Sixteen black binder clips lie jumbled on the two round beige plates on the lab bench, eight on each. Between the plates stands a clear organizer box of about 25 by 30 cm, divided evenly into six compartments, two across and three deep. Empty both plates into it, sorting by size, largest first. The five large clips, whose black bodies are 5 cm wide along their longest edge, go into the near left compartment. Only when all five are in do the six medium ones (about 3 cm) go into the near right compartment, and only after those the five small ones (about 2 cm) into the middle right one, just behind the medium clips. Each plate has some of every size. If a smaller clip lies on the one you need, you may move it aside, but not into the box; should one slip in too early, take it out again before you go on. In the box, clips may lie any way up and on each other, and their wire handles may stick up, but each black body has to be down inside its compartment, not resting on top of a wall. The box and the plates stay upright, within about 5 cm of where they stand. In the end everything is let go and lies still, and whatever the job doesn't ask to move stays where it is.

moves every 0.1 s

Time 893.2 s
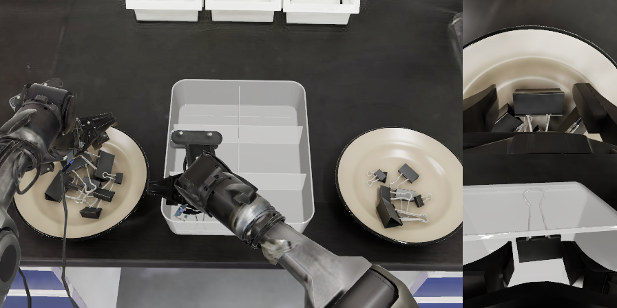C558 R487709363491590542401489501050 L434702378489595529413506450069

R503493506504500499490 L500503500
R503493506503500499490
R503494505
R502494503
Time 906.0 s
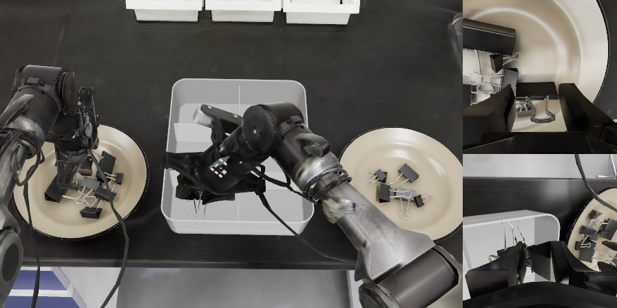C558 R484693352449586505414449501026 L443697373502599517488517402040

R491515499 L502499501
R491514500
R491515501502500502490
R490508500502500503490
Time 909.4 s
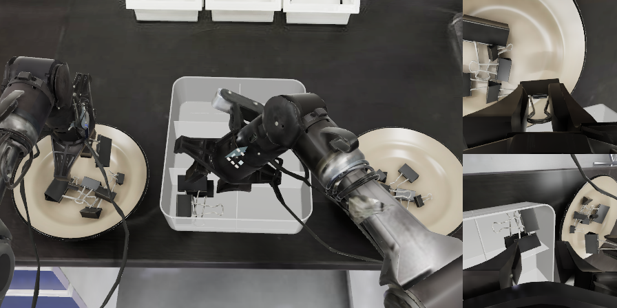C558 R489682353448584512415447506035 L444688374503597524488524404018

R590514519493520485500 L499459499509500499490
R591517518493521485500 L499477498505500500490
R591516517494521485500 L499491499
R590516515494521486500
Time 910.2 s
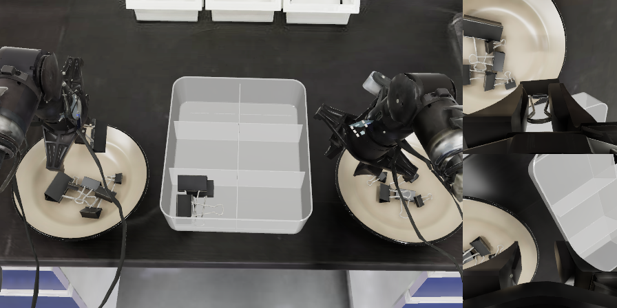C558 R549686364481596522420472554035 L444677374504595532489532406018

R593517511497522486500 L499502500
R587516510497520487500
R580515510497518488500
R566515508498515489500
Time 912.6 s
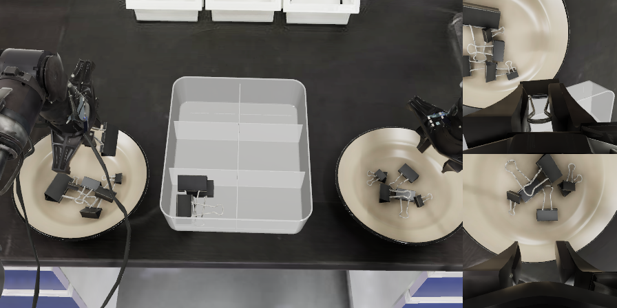C558 R585691368505597522436486576035 L448678373509595530483531407018

L582485483503532484490
L589479481505535481490
L587476480508534480490
L584475481509532480490
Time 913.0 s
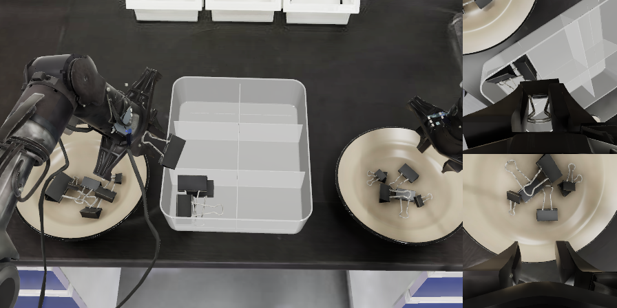C558 R585691368505597522436486576035 L476674365538590522454539420018

L563492487508522484490
L544509493507514488490
L525522499505506492490
L515526502504502494490
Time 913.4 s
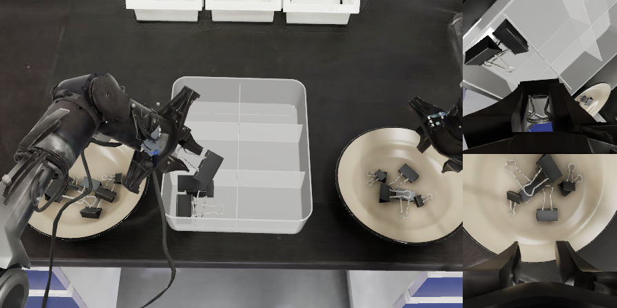C558 R585691368505597522436486576035 L487679361549585519446547431018

L512527504502500494490
L511528504501500495490
L511528503501500495490
L510528503501499495490
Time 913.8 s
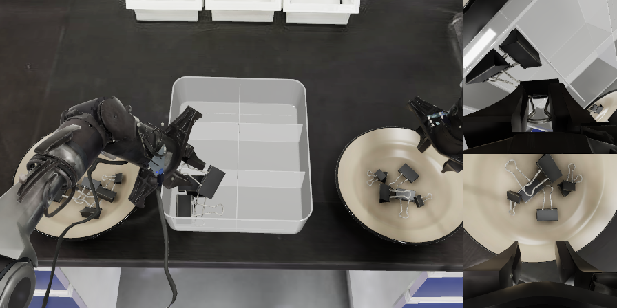C558 R585691368505597522436486576035 L488691361550584519445548431018

L509524503502499495490
L509521503502499496490
L509510503501499496490
L509501502501499496490
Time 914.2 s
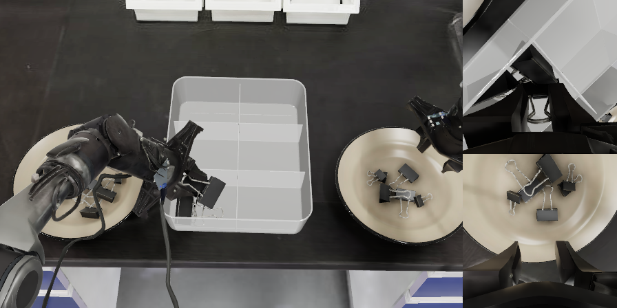C558 R585691368505597522436486576035 L488699362551584520446549432018

L509495501501499496490
L509495501500499496490
L508495501500499496490
L508495501500499496490
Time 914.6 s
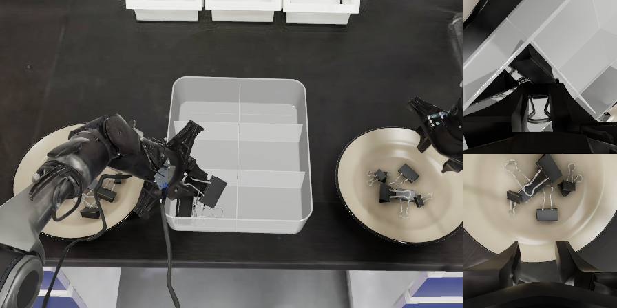C558 R585691368505597522436486576035 L489699362552583520447549431018

L507496501500499497490
L505497500
L503498500
L501498501
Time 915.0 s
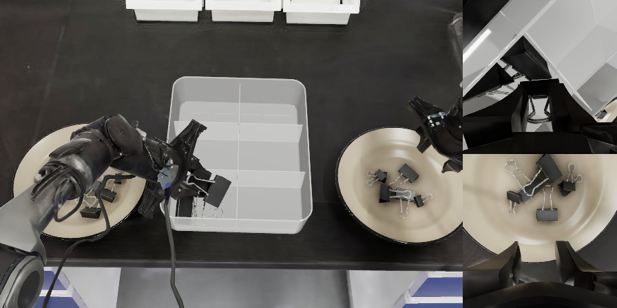C558 R585691368505597522436486576035 L490698362553582520448550431018

hold
hold
L499499500500500500514
L499499500500500500511
L499500500500500500508
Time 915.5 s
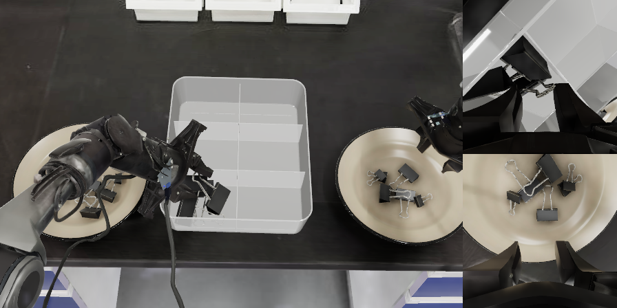C558 R585691368505597522436486576035 L490698362553582520448550431028

L499500500
L499489500
L499478500
L494461499501501501500
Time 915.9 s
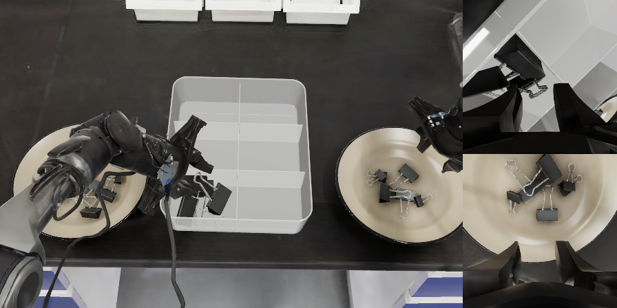C558 R585691368505597522436486576035 L491695363553582521449551431028

L489448497502503504500
L462459495504509515500
L437475494507514525500
L416492495508518532500
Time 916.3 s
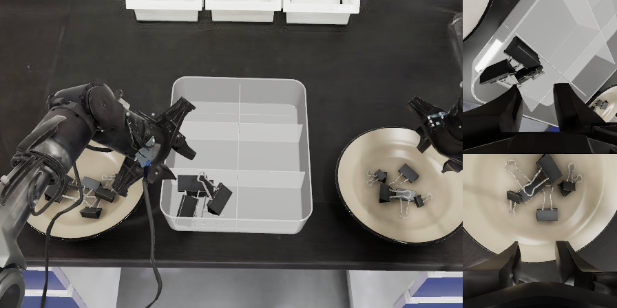C558 R585691368505597522436486576035 L480683361543588520434546440028

L407500496507521535500
L406502496505523537500
L406502495503524537500
L413502495501522535500
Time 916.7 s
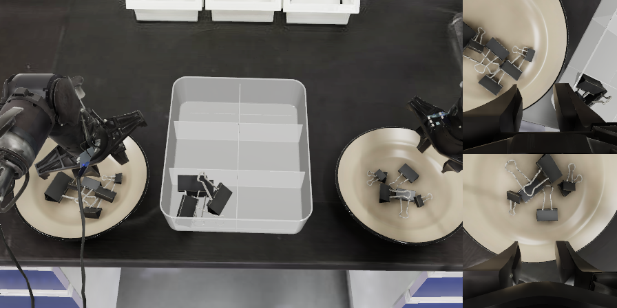C558 R585691368505597522436486576035 L455683361517596520411524460028

L418501496500520533500
L432502495499517527500
L443503494497514523500
L461503495497508516500
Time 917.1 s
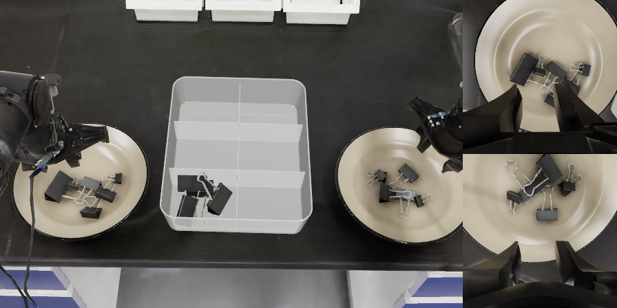C558 R585691368505597522436486576035 L434683361495598521402499481028

L475503496498504510500
L483503496498502507500
L485503496498501506500
L485502497498501506500
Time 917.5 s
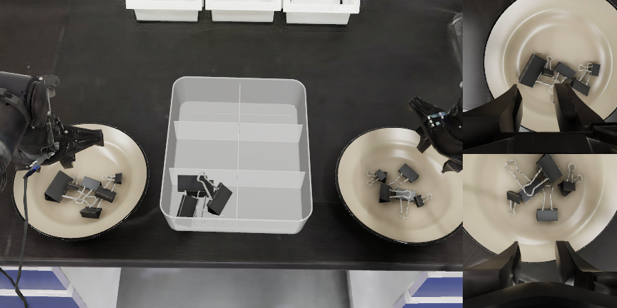C558 R585691368505597522436486576035 L432683361492597521402496483028

L485502497498500506500
L488502497499500505500
L493502497499500503500
L496501499
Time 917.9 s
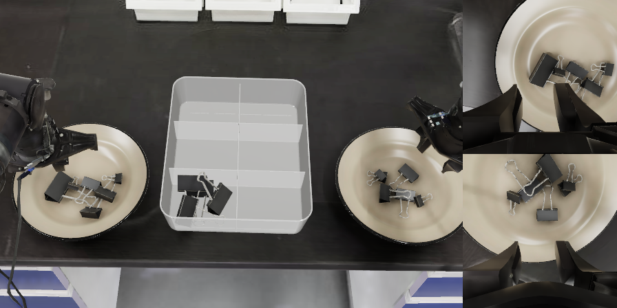C558 R585691368505597522436486576035 L429684360488597520402492484028

hold
hold
hold
hold
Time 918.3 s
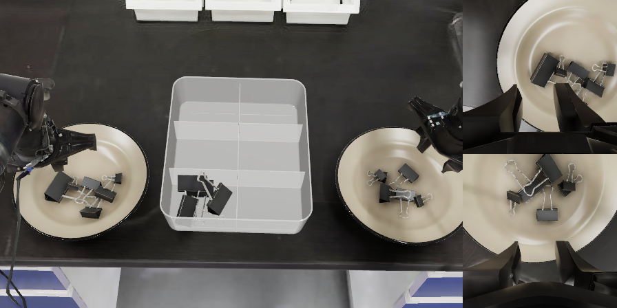C558 R585691368505597522436486576035 L429684360488597520402491483028

R491503500500500499516 L501500501499506502540
R481506501499501499516 L501502501497513504540
R480514503498501498508 L502504501494526508526
R481521504496500499500 L503506502492536511507
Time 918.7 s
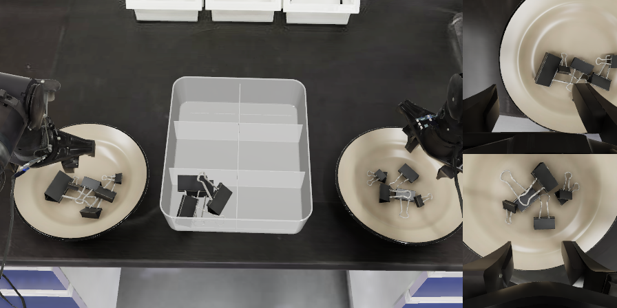C558 R581694368506598520438488577050 L427684360486597519401486500069

R488523505496499499500 L504508503490545513500
R493522506496499499500 L507509503489550514500
R497518505497500499500 L507510503488553514500
R498516504497500499500 L507510503488553514500
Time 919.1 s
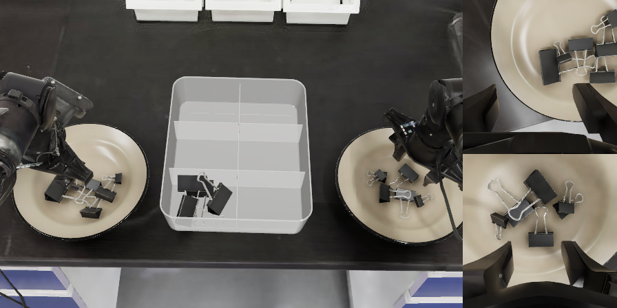C558 R579702369506599515437493578050 L428686361482597517419476554069

R498512503 L506509503487553514500
R498509503 L506509503487553514500
R498506503 L506509503486553514500
R498505504 L506510502486552514500
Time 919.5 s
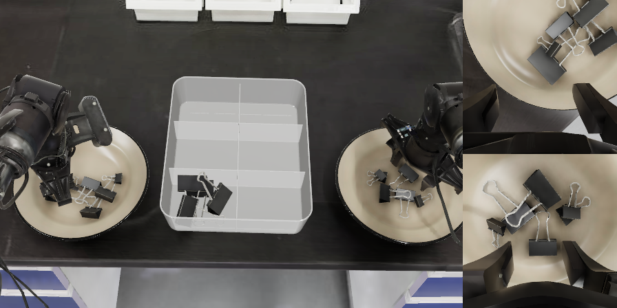C558 R579706369507599512438495578050 L428688362478596515468478592069

R498502504 L506510503486551514500
R498500504 L506509502486550513500
R497499503 L503517502485542511500
R497499503 L501525503485535509500
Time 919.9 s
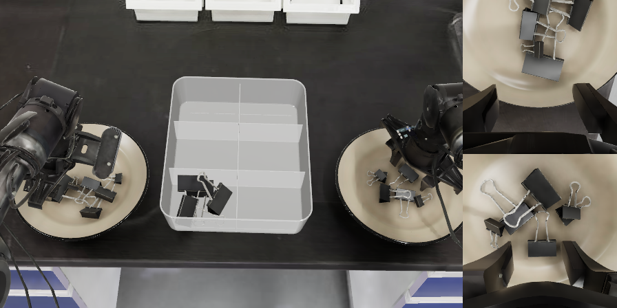C558 R579706369507599512438494578050 L428691363473595513521492598069

R497499503 L497531503487520505500
R498499503 L496532503490510502500
R498500503 L495526503494503501500
R499499502 L495521502497501500500
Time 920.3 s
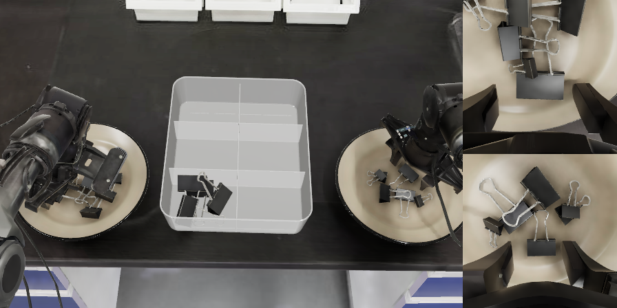C558 R579706370507599513437494578050 L428701364471596507533503594069

L497512501
L498506500
L499505498
L500505497
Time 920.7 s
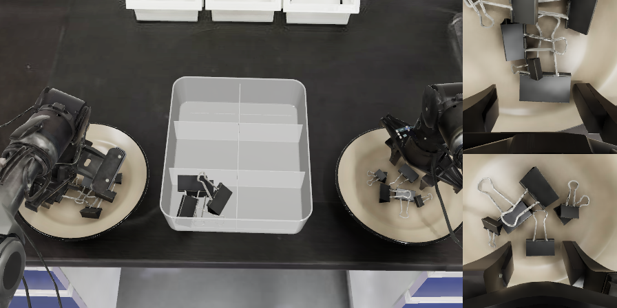C558 R579706370507599513437494578050 L427702365472596508534502594069

L500505497
L500505496
L500504496
L500502498
hold
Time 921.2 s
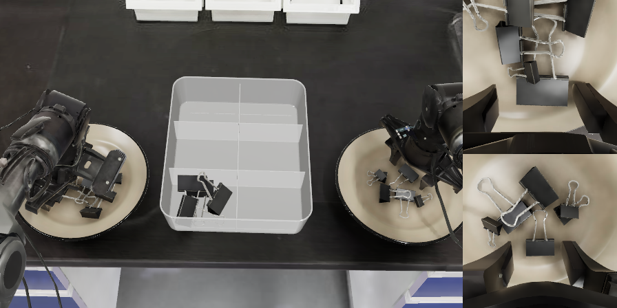C558 R579706370507599513437494578050 L427703364472596507533503594069

hold
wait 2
R500501500499500500495 L500500500500500500495
R500502500499500500495 L500500500500500500495
R500502500499500500493 L500500500500500500493
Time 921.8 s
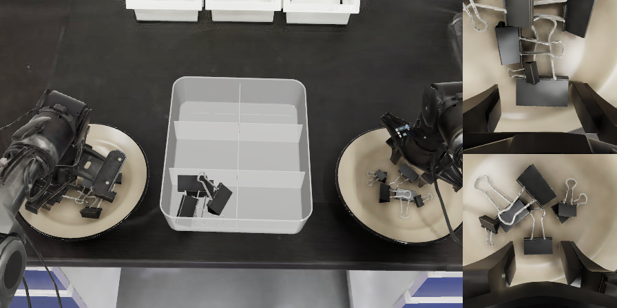C558 R579706371507599514437494578045 L427703364472596507534503594064

R500503498499500500493 L500500500500500500493
R500502498499500500493 L500500500500500500493
R500502498499500500493 L500500500500500500493
R500502497499500500493 L500500500500500500493
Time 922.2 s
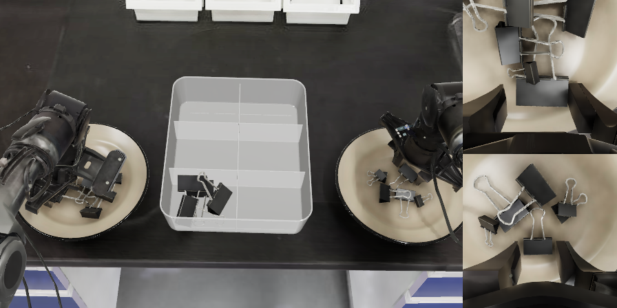C558 R579706371507599514437494578034 L427703364472596507534503594053

R500502498499500500493 L500500500500500500493
R500493498500500500493 L500492500500500500493
R499483498502500500493 L500484500501500500493
R487468496505494500495 L500468500505501500495
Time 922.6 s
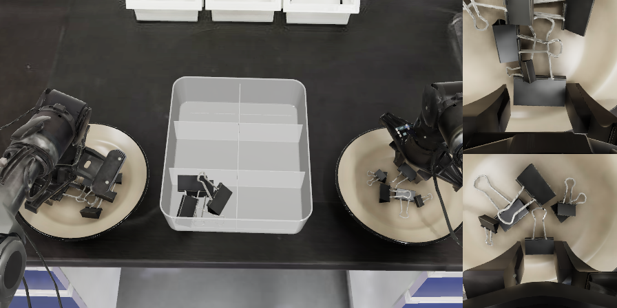C558 R579705371507599515437493577030 L427702364472596507534503594049

R475455494507489501495 L500454500510501500495
R456462491506480500507 L506444506514501500506
R443475489503474500500 L512444511516502501500
R445488489500476500500 L516456516514502501500
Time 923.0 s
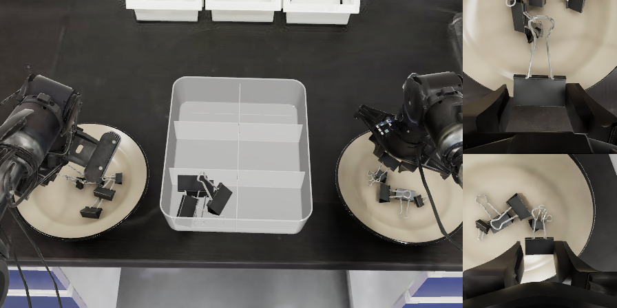C558 R565694369504598521422489562030 L428687367473594521536490593049

R453494490499479500500 L520464520513502501500
R473495494500488500500 L515476515509501500500
R489494499501494500500 L508485508506500500500
R497494501 L503491504503499500500
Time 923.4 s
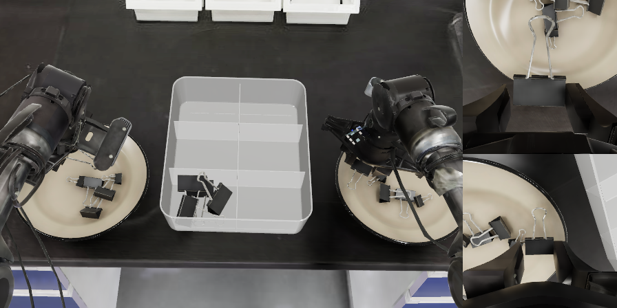C558 R556695367501598520414491551030 L432681370473592527537484591049

R499494502 L502492503
R499494502 L502492503
R499494502 L502492503
R499495501 L501493503
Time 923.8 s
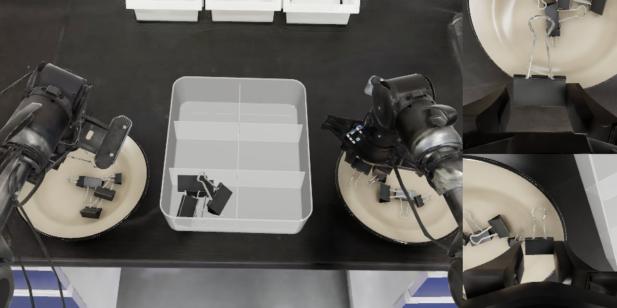C558 R556694367501598521414491550030 L433681370473592528536483592049

R499496500 L501495502
R500497500 L500497501
R500498500 L500498500
hold
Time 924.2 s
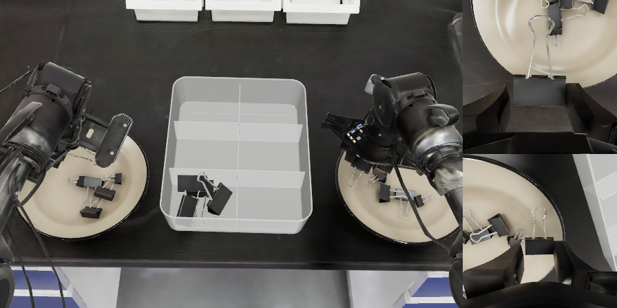C558 R555693367501598521414490549030 L433680371473592529536482591049

hold
hold
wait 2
L509500498502495496490
L517499496504489491490
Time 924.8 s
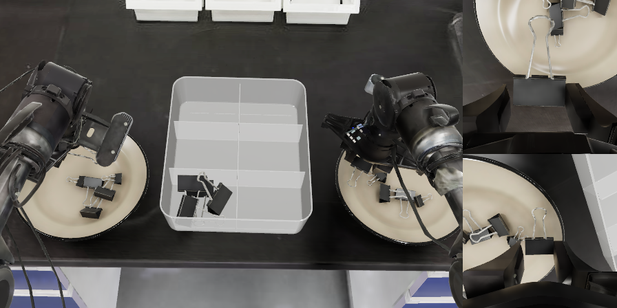C558 R555693367501598521414490549030 L434679370473592530533480592048

L534500492506477482490
L547502488506468474490
L559503485504460468490
L564503483502456465490
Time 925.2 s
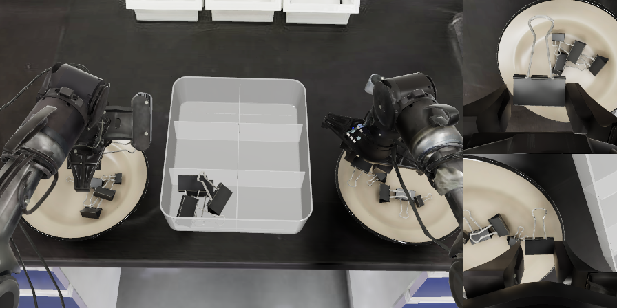C558 R555693367501598521414490549030 L446678367485594530500470595048

L567502482499453463490
L568499483497452463490
L569498483494452463490
L570497484491452463490
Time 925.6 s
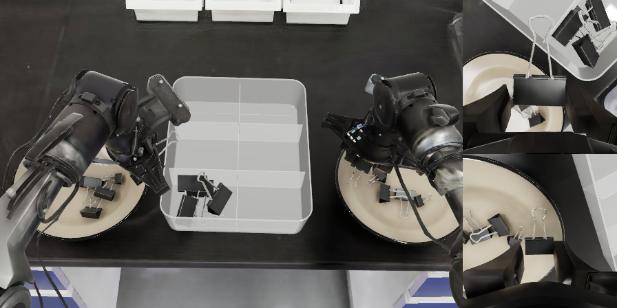C558 R555693367501598521414490550030 L469679359507597524436486576048

L570497484487453464490
L570496486484454465490
L560510489482462473490
L550524492481470480490
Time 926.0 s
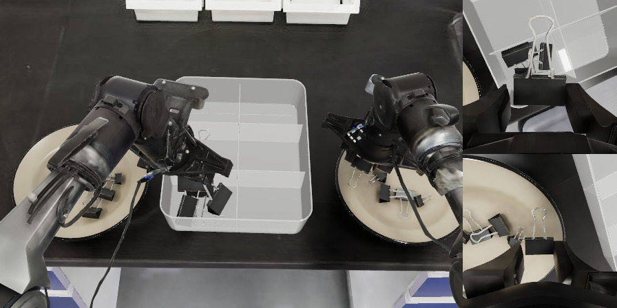C558 R555693367501598521414490550030 L487679353526595516408519535048

L532535496486483489490
L520538499491492494490
L513537501495497495490
L510538501497498496490
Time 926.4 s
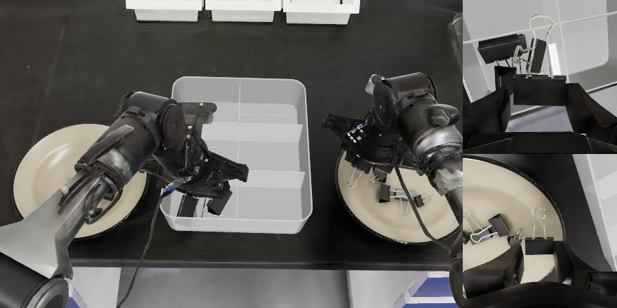C558 R555693367501598521414490550030 L492691353526596510406524523048

L509535500498499496490
L509531500499500496490
L509519500499500495490
L509510500499500495490
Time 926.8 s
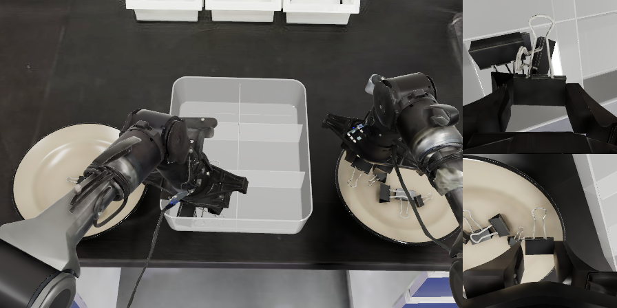C558 R555693367501598521414490550030 L492699353526596510406524523048

L509505499499499495490
L508504499499499496490
L507504499499499496490
L507504498499499496490
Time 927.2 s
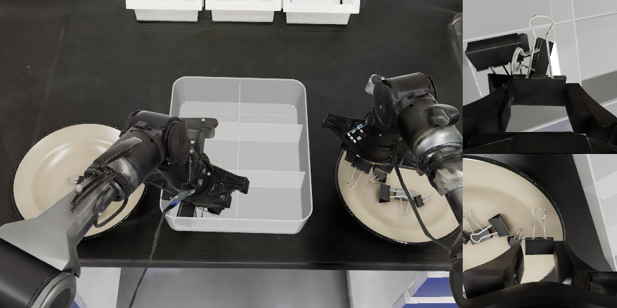C558 R555693367501598521414490550030 L493700353528596510406525522048

L506503498499500497490
L504502499
L502501500
hold
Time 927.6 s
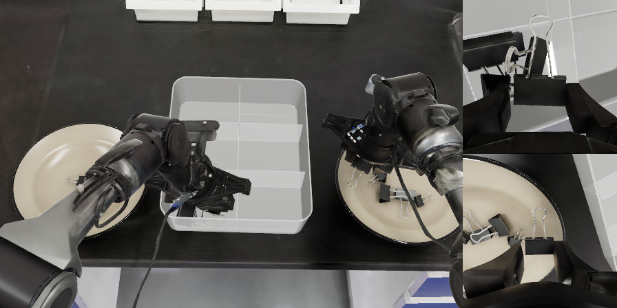C558 R555693367501598521414490550030 L494700352530595509406527522048

hold
hold
L500499501500500500514
L500500502500500500509
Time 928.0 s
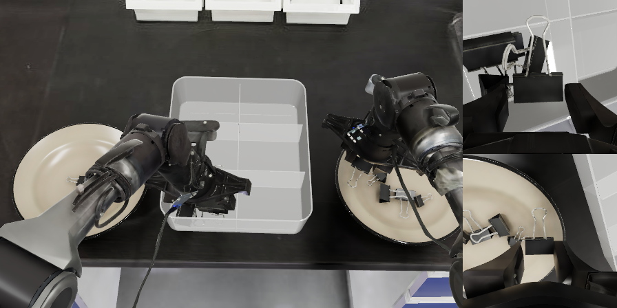C558 R555693367501598521414490550030 L494700352530595509406527522052

L500489501500500500505
L499479500
L498462499
L496449498500499500500
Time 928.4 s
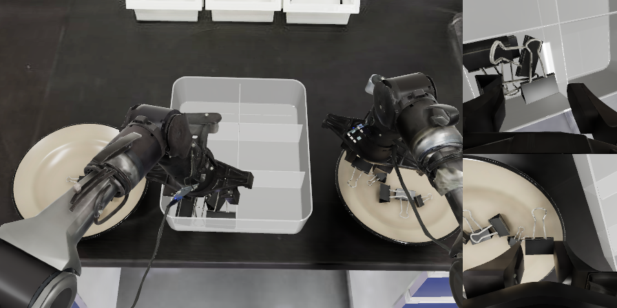C558 R555693367501598521414490550030 L495696353531595508407528523058

L474456504503500503500
L453470509505500507500
L431491516505501511500
L418506519504502514500
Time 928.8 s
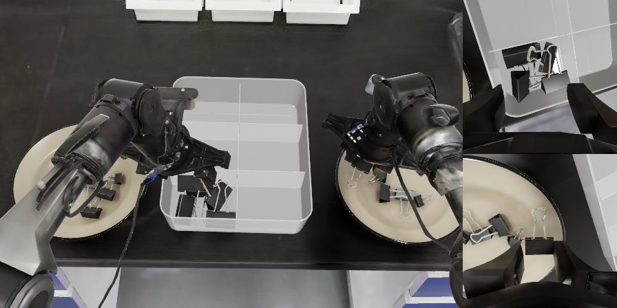C558 R555693367501598521414490550030 L486685356527595514406524525058

L413512519502503516500
L412511519502503517500
L419508517501503515500
L426508514500503514500
